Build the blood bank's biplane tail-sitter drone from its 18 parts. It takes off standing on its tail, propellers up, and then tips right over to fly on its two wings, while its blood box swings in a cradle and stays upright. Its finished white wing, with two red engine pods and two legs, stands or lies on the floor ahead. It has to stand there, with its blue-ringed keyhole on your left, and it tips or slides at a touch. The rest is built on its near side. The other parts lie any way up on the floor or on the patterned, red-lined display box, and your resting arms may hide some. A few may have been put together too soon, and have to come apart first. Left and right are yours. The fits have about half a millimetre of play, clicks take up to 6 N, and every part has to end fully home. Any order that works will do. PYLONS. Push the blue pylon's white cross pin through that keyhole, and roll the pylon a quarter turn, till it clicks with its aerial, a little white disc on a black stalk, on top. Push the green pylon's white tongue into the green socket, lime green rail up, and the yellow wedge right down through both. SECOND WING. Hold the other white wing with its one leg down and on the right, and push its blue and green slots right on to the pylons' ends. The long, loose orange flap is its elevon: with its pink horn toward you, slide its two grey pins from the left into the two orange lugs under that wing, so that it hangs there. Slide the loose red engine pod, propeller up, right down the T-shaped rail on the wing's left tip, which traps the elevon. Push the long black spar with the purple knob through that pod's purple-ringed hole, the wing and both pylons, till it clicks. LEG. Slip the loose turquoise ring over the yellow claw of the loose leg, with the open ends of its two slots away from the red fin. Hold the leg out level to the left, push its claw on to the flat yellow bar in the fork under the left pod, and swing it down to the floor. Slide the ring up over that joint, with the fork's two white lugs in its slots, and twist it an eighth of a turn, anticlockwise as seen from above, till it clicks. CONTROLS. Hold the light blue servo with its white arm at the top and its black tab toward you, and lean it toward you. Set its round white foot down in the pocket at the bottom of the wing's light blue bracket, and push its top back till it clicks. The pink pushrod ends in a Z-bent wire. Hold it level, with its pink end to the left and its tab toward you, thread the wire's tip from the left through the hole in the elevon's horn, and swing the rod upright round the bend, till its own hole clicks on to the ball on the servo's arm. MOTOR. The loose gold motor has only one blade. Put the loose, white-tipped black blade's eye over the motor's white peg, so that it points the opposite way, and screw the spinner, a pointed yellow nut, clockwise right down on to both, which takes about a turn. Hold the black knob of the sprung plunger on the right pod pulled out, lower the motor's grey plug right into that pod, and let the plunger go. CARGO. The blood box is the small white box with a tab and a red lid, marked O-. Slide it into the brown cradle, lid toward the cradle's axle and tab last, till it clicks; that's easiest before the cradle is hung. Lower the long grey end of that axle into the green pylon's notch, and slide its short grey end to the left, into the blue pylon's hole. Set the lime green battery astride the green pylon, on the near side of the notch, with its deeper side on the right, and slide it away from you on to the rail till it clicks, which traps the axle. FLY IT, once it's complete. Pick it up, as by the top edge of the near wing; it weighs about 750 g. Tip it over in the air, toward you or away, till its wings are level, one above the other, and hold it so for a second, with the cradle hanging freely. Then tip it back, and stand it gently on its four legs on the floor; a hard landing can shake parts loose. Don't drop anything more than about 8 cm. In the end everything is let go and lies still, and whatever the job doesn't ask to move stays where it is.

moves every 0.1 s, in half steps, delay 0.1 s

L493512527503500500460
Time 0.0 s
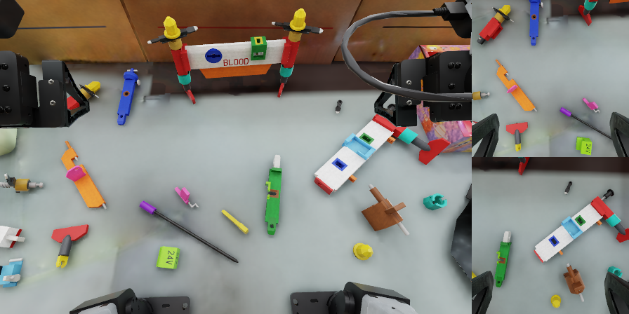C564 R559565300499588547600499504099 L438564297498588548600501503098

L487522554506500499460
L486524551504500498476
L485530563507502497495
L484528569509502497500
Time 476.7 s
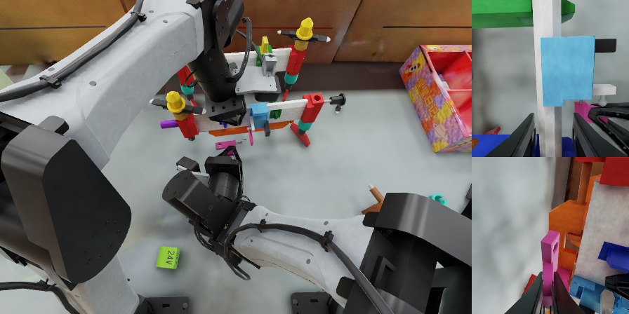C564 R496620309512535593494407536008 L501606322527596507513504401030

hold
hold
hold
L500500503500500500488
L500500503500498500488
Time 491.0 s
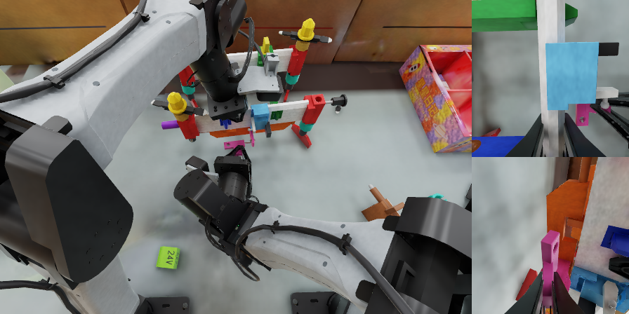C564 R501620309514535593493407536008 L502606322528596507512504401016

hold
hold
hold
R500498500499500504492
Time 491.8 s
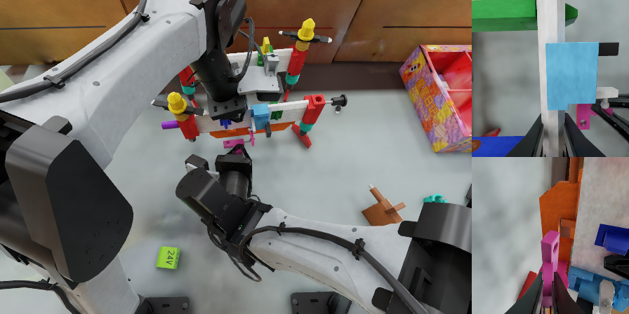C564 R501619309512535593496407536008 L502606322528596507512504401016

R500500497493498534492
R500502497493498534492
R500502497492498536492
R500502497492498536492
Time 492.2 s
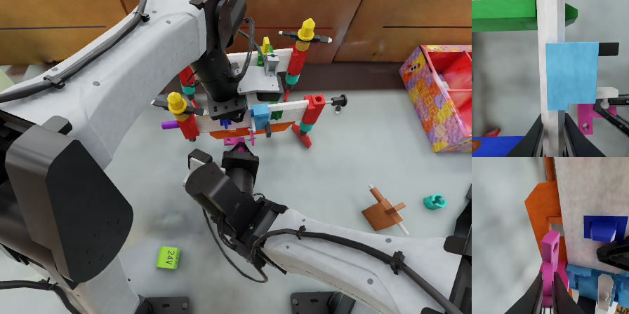C564 R501616309504538592513408538008 L502606322528596507512504401016

R500502497492498536492
R500502497492498536492
R500502497492498536492
R500500497493500539492
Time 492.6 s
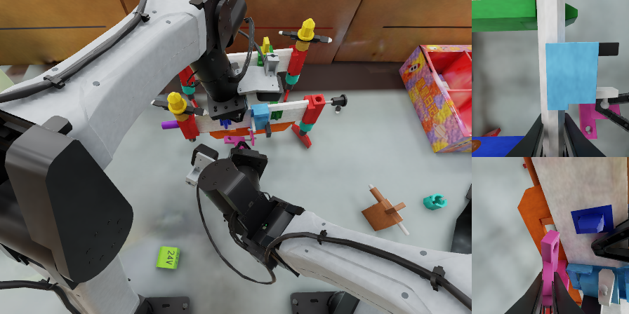C564 R501615309496541591528413541008 L502606322528596507512504401016

R498498499494500540492
R498496499494500540492
R498496499494498540492
R500496500493498541492
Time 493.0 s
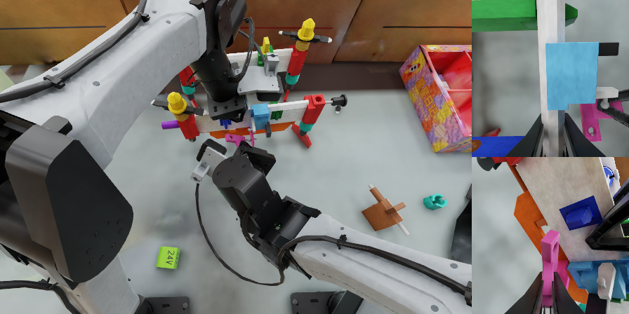C564 R501614309489542590541419543008 L502606322528596507512504401016

R498496499493498541492
R498498499494500530492
R496502499496500519492
R496504499498500510492
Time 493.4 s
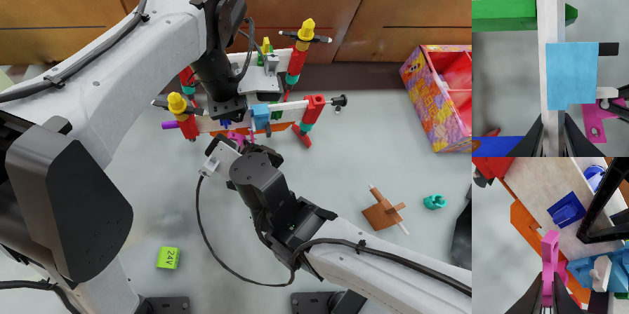C564 R502612309480542589555430545008 L502606322528596507512504401016

R496504499497500508492
R496502499498500506492
R496502499
R496502499
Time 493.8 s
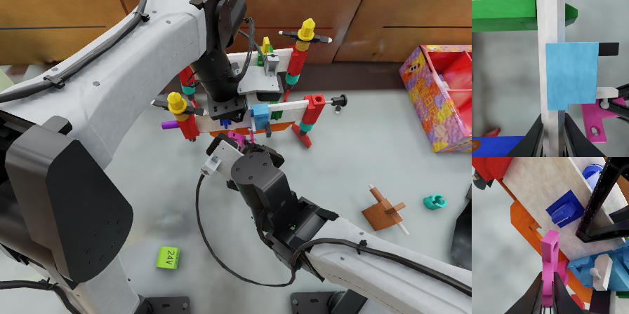C564 R502612309479542589557431546008 L502606322528596507512504401016

R496502499
R496502499
hold
hold
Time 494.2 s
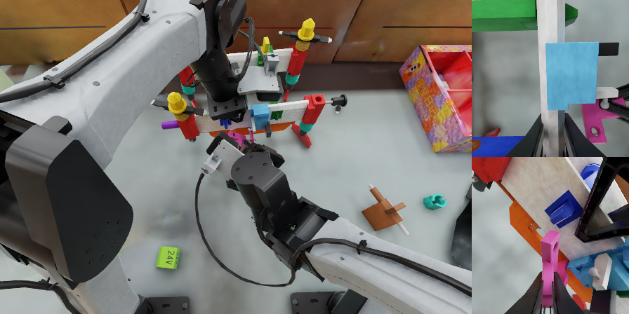C564 R502612309479542589558432545008 L502606322528596507512504401016

R500500500499500509492
R503496500496500519492
R504496498496498527492
R506490499495498531492
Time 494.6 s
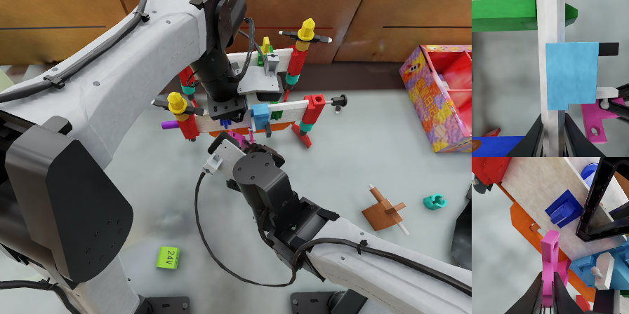C564 R502612309478542588560435546008 L502606322528596507512504401016

R504486498496498534492
R502488497494498533492
R501490498496498534492
R502492497496498534492
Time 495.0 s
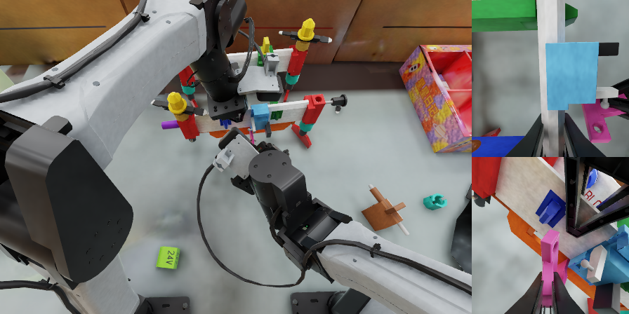C564 R503611309470539587570448548008 L502606322528596507512504401016

R504492498496498534492
R504488498496496534492
R504488498498496535492
R502488497496496537492
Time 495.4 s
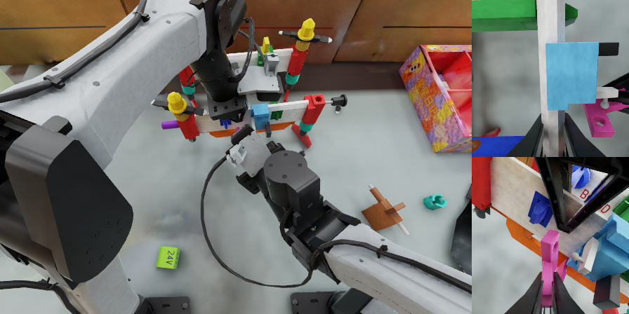C564 R504610309464536586578461549008 L502606322528596507512504401016

R500490497499496526492
R497492498499496516492
R495494497500496507493
R495494497
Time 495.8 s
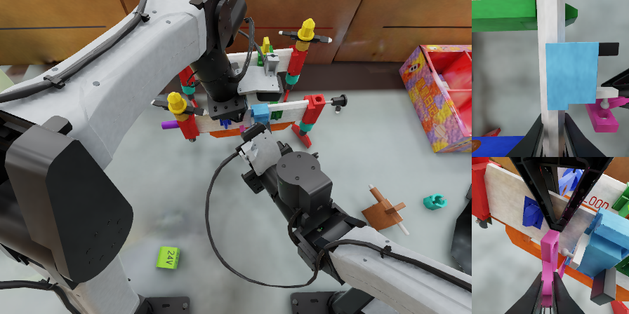C564 R505609309460533585582472550008 L502606322528596507512504401016

R497496498
R497496498
R497496498
R497496498
